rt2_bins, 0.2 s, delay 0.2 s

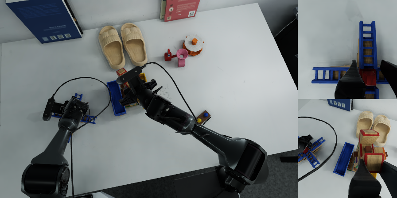R 390 21 222, 63 27 -73, 39 -92 -1, 31. L 378 324 55, 18 47 -87, 93 -37 0, 51. Camera 118 13 930, 29 -6 -96, -19 -98 0

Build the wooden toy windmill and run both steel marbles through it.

0 128 128 128 128 128 128 210 128 128 128 127 129 128 212
